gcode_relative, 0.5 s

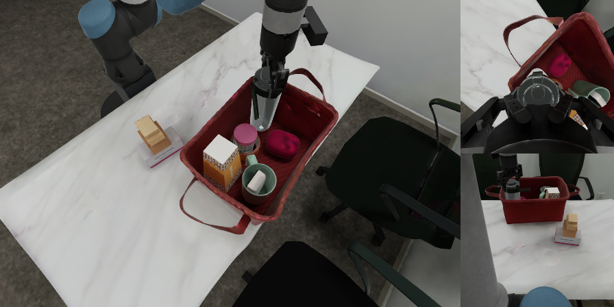R 570 146 203, 1 0 -100, 78 -63 0, 78. Camera 770 -222 603, -31 33 -89, 74 67 -1

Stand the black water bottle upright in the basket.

G91 G1 X-0.7 Y0.0 Z1.0 A0.0 B0.0 C0.0 S37.9
